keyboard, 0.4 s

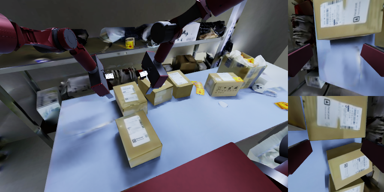R 7 386 521, -34 93 16, -34 -28 90, 92. L -176 379 483, 15 91 38, 32 32 -89, 92. Base. Head -22 42. Camera 556, 0 67 75, 100 0 0

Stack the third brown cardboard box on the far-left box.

R> a1 r5 w23 i2 e1 x1 L> x1
